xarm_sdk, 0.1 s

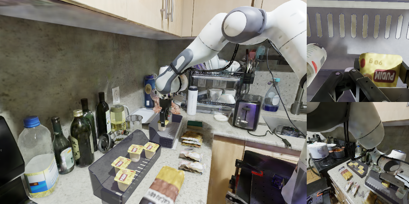R 636 -218 57, 1 1 -100, -27 96 1, 60. Camera 200 578 487, 52 -80 -31, -84 -55 1
arm.set_servo_cartesian([635.7, -218.2, 56.6, 179.6, 0.4, -164.5])
arm.set_gripper_position(586)

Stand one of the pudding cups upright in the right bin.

arm.set_servo_cartesian([636.5, -217.6, 55.3, 179.9, 0.1, -164.5])
arm.set_gripper_position(710)
